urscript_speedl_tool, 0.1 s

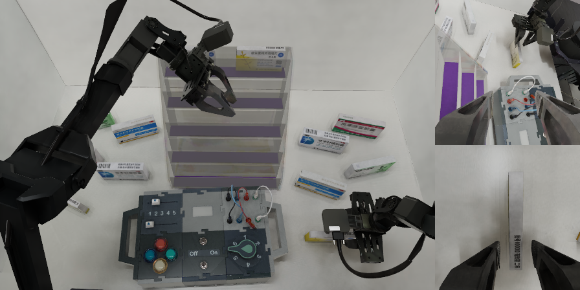R 306 786 201, -19 98 7, 1 -7 100, 32. L 22 528 394, 73 60 -33, -14 -34 -93, 42. Camera 862, 0 87 50, 100 0 0

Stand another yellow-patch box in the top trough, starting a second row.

speedl(in_tool([0.001, 0.000, 0.054, 0.00, 0.00, 0.00]), a=5) # right
rq_move(151) # right
speedl(in_tool([0.000, 0.000, 0.000, 0.00, 0.00, 0.00]), a=5) # left
rq_move(89) # left
